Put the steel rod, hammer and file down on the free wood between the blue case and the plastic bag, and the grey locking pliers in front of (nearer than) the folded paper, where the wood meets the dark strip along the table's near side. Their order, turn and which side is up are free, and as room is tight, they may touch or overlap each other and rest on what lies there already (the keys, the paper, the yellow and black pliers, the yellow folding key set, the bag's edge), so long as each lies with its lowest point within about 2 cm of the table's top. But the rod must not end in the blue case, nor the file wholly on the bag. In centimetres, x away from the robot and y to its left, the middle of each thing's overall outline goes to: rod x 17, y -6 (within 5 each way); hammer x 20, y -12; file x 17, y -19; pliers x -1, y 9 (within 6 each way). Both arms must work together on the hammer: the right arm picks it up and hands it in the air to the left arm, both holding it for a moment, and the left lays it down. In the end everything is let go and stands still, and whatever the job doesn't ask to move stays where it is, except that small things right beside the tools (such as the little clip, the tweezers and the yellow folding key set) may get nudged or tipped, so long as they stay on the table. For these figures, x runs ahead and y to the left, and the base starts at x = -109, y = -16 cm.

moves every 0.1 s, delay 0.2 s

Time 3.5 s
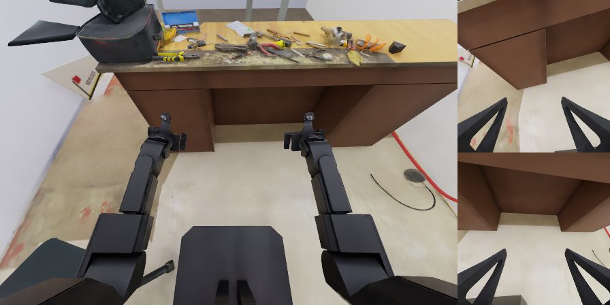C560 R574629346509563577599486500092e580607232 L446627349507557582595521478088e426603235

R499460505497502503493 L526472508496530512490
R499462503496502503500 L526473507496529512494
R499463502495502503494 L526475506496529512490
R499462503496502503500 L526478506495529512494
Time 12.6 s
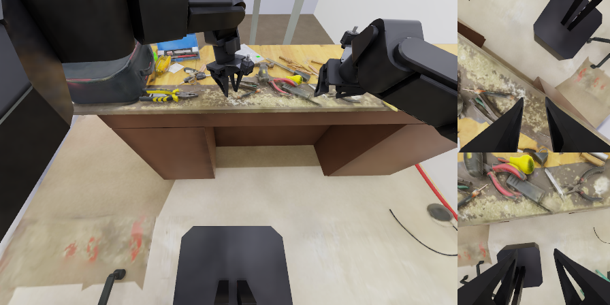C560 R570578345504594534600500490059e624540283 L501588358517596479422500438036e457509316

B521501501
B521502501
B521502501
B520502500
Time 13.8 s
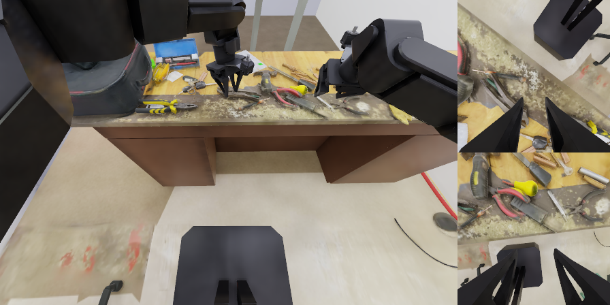C560 R571577344504594534600500491059e625539282 L502586357517596479422500438036e458508314

B521501501
B521501501
B521501501
B520501501
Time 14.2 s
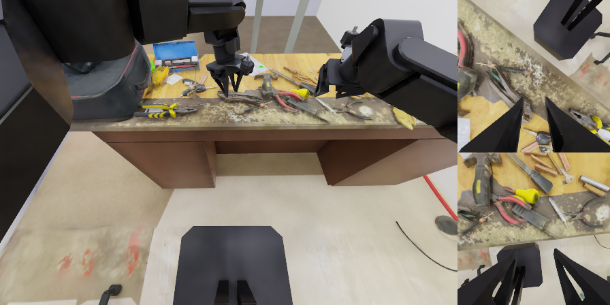C561 R573576339504594534600500490059e627539277 L505586352517596479421500438036e460508310

B520502501
B520502501
B520502500
B521501501
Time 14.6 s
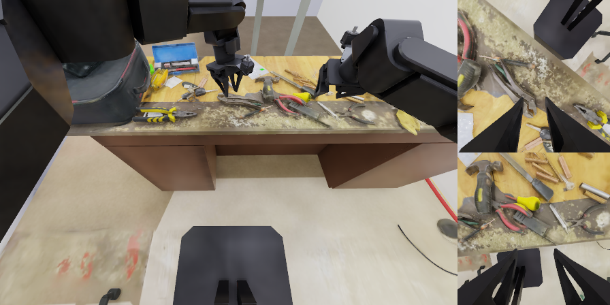C561 R576576344504594534600500490059e630538281 L508586357517596479421500438036e463507315

B521501501
B521501501
B521501501
B521501501
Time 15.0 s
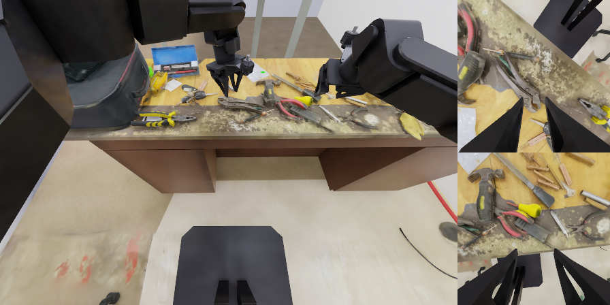C560 R572572344504594534600500490059e625534282 L503582357517596479421500438036e458503315

B521502501
B521502501
B521502501
B521501501
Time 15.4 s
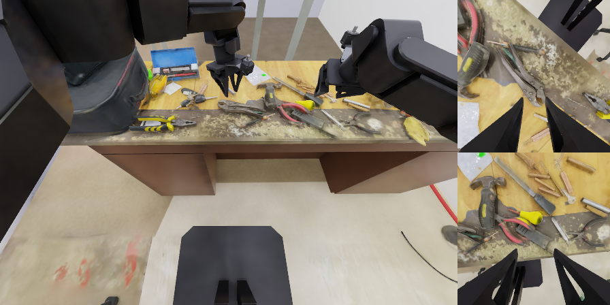C560 R574577344504594534599500490059e627539281 L505587357517596479421500438036e460508315

B520501501
B520501501
B520501501
B521501500
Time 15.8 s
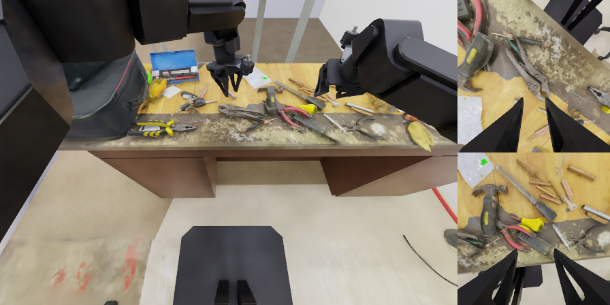C560 R571576344503594534600500491059e625538282 L503586357517596479422500438036e458507314

B521502500
B521502501
B521502501
B521501501
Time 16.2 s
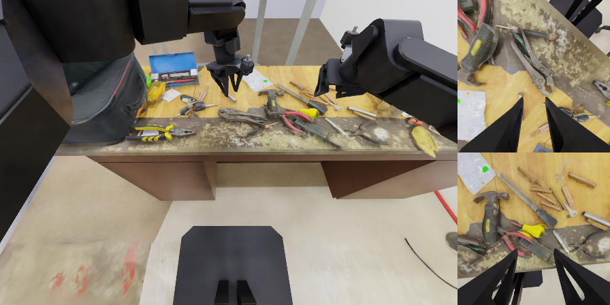C559 R569577342504594534599500489059e623540279 L501587356517596479421500439036e456508314

B521501501
B521501501
B520501501
B520502501
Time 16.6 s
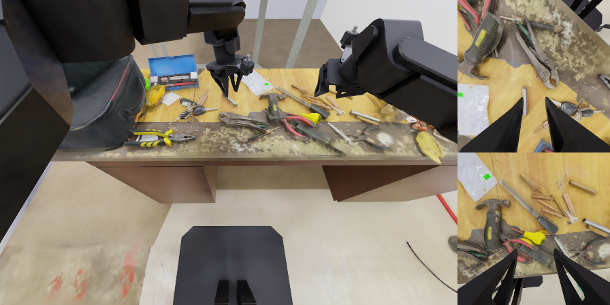C561 R576575345504594534600500490059e629537282 L507585358517596479421500438036e462506315

B520502501
B520502501
B521501501
B521501501
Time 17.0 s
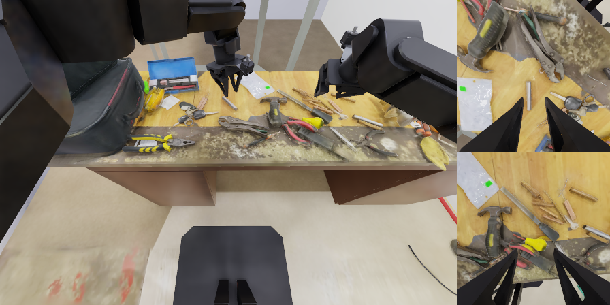C560 R571576343504594534600500490059e625539281 L503586356517596479421500438036e458508314

B521501501
B521501501
B521501501
B516501500
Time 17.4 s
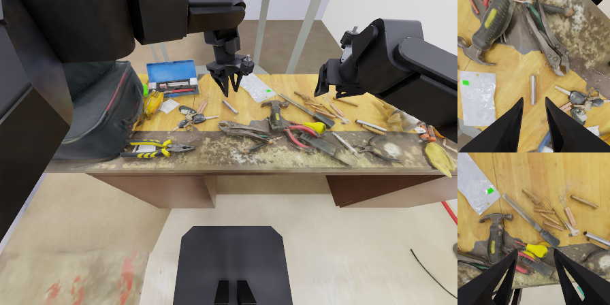C560 R570576344504594534599500490059e624538281 L501586357517596479421500438036e457507315

B511502500
B506502500
hold
hold
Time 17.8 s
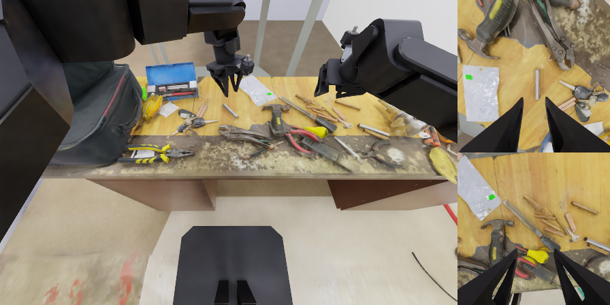C560 R569576344504594534599500490059e623539281 L501586357517596479421500439036e456508315

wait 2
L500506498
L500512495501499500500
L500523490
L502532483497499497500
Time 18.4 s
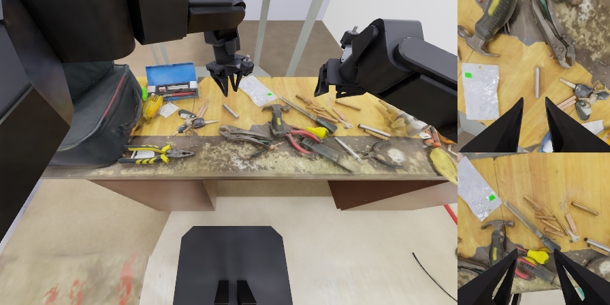C560 R570576343504594534599500490059e623539281 L499587358513598484422500438036e455510315

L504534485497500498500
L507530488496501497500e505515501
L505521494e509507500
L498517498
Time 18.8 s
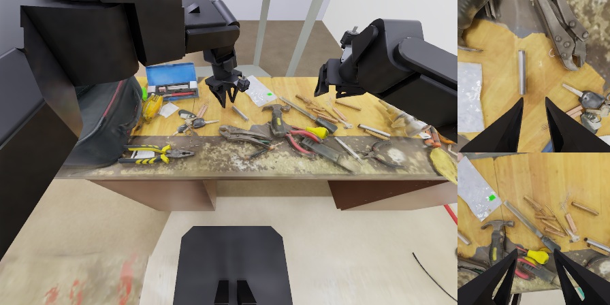C560 R570576343504594534599500490059e623539281 L499598355516597482423501437036e452516315

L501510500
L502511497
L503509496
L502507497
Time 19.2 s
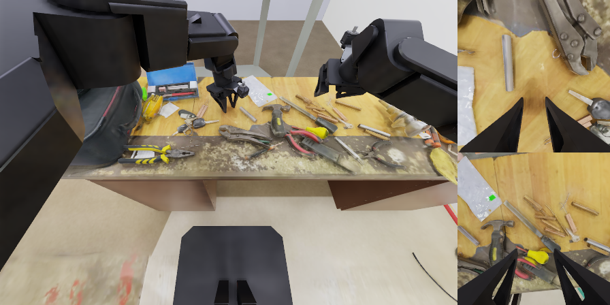C560 R570576343504594534599500490059e623539281 L499602355517597481422501437036e454518315

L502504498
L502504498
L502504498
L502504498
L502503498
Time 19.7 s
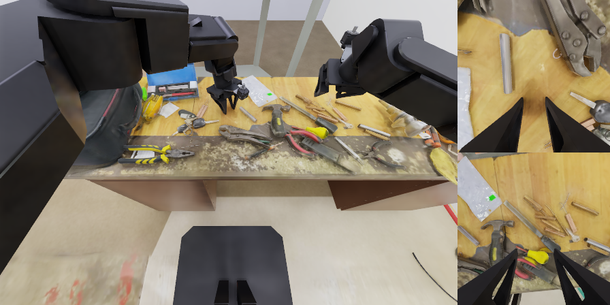C560 R570576343504594534599500490059e623539281 L499604354517597481423501437036e454519315

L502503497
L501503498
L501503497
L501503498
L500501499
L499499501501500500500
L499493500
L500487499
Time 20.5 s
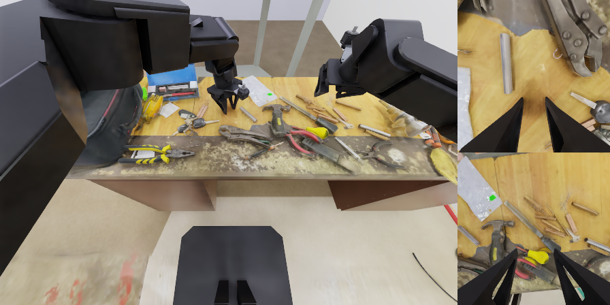C560 R570576343504594534599500490059e623539281 L500604355517597481423501437036e454519315

L504477498
L508467499e501475499
L521465499e509475499
L527470500503501501500
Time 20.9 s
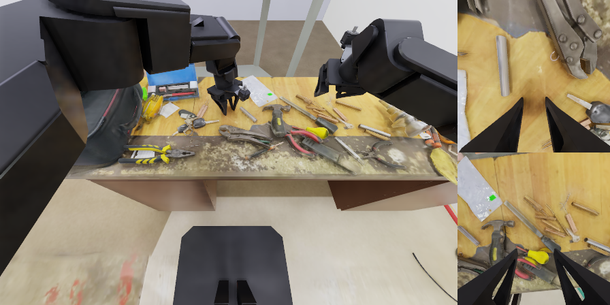C560 R570576343504594534599500490059e623539281 L502601352518596478423500436036e456517315

L539485490
L542492490
L527497495
L513501499
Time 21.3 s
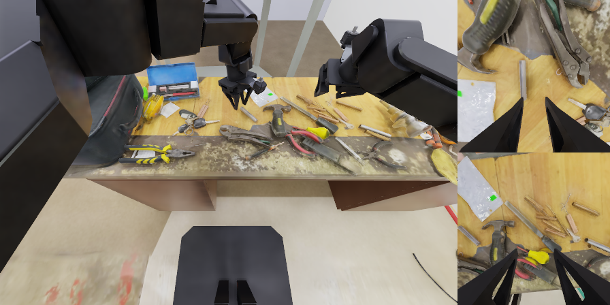C560 R570576343504594534599500490059e623539281 L511595351514597481422499438036e461513315

L504508501e508500499
L501513502e508502499
L493515505
L496512505
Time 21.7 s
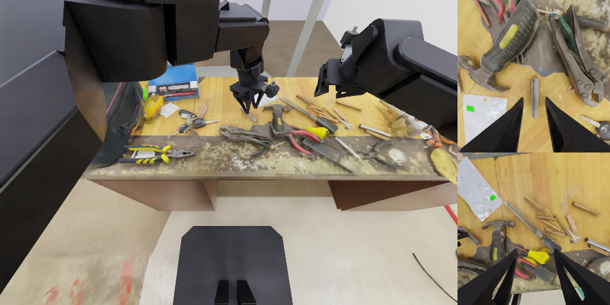C560 R570576343504594534599500490059e623539281 L517599348517597480422501437036e466516314

L498509503
L498505503
L498500504
L498500504
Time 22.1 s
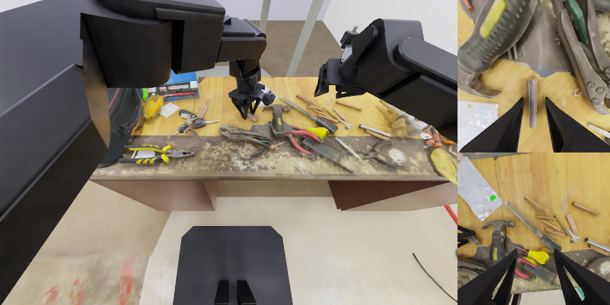C560 R570576343504594534599500490059e623539281 L517604349517597480422500437036e468518314

L499500503
L498500503
L498500503
L498500503
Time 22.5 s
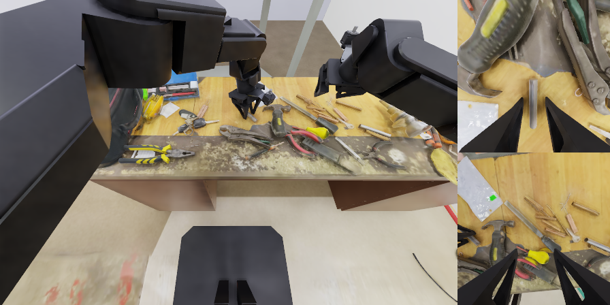C560 R570576343504594534599500490059e623539281 L517604349517596480422500437036e468518314

L498500503
L498500503
L498500503
L498500503
L499499502
L500499500
L500499500500500500464
Re501492501 L500499500499500499464
Re501492501 L499499501500500499478
R502499500 L498499502501500500489
R502499499 L499499501500500500489
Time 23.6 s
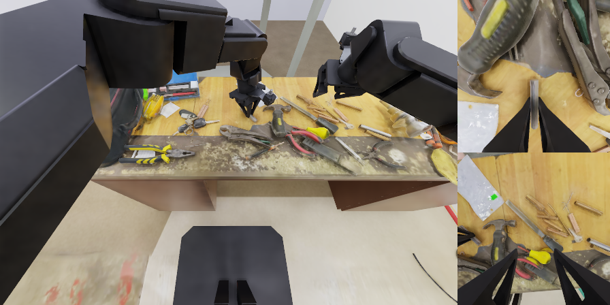C560 R569577343503594533600500490059e623538281 L517604349517597480422500437012e468518314

R501501498 L498499501500500500489
L498495501
L498490501
L498481502500497500490
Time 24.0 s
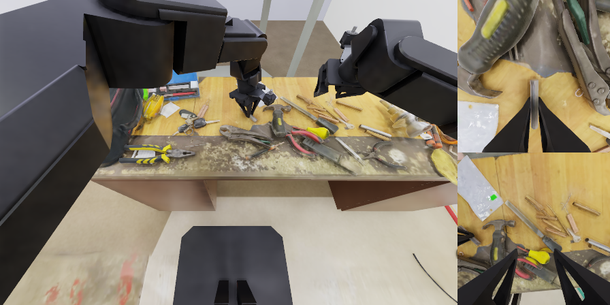C560 R569576343504594534599500490059e623537281 L517604349517596480422500437012e468518314

Re501484503 L498472504501495500490
Re502480503 L494469509501486498490
R503495502 L489468515501478497490e468489503
L482476520500470496490e463493502
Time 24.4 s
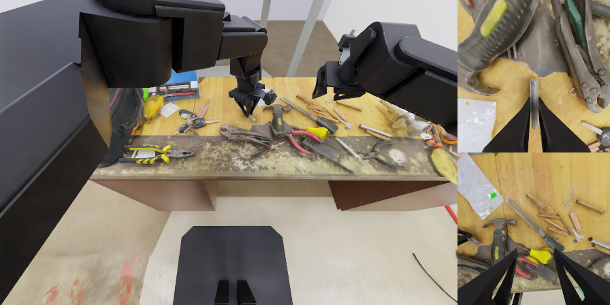C560 R569577343504594533600500490059e623535281 L516600348514597482428498430012e464517315

R499503500 L470485527502466501490
Re500483503 L465488529502464501490
R499502499e500480503 L465491523501466502490
R504496501 L474490515501469501490
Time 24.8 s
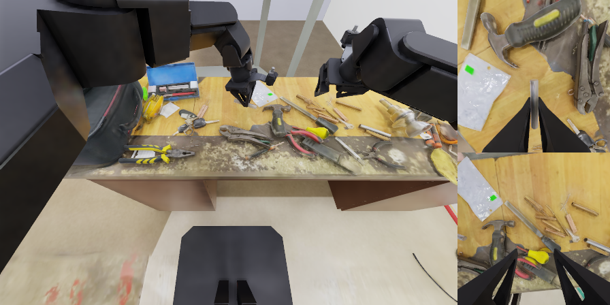C560 R569577343503594534599500490059e624532282 L512595355525596490463500407012e454517315

R501498500 L480490512501469499490
L480490511501469498490
Re500486502 L480490512500469498490e466504493
Re500484502 L482490511500469498490e470507493
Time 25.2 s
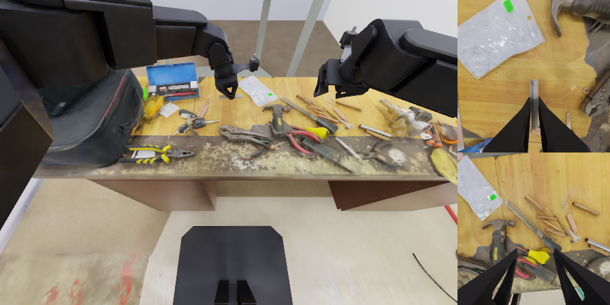C560 R569576343504594534600499490059e624528282 L500595364524597505515501401012e440516314

R503497502 L488491511500468495490
L487494508499469496490
L485492511500468496490
R498503500 L484491513501468497490
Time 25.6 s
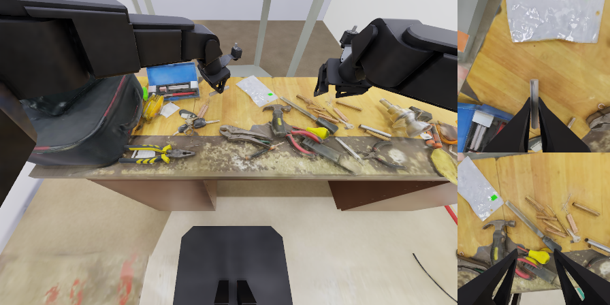C560 R569576343504594534600500490059e624525283 L489595372517597518566503425012e430519312

R496503500 L484492513500468497490
R487505502499500500500e490494512 L486495512500469497490e498512499
R477509504498500501500e483497519 L487497513501470497490e502514500
R465511507497498500500 L494506511501479497490
